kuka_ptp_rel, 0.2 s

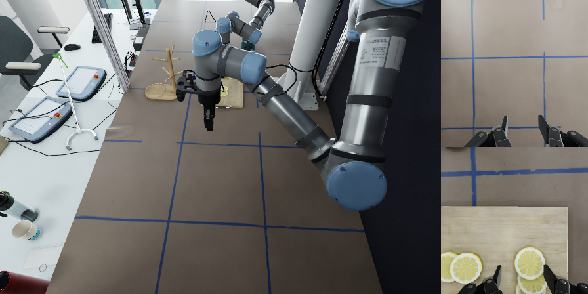R joints 29 -53 94 -91 108 71, 409 -106 51, 0 0 -100, -3 -100 0, 72. L joints -76 -95 -129 -61 -134 -20, 436 547 344, 0 0 -100, -2 -100 0, 56. Camera 379 1117 999, 2 -58 -82, -100 -4 0

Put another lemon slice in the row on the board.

R: PTP_REL {A1 0.19, A2 -0.69, A3 0.46, A4 0.23, A5 0.09, A6 -4.49}
R: GRIP(72.3)
L: GRIP(55.8)
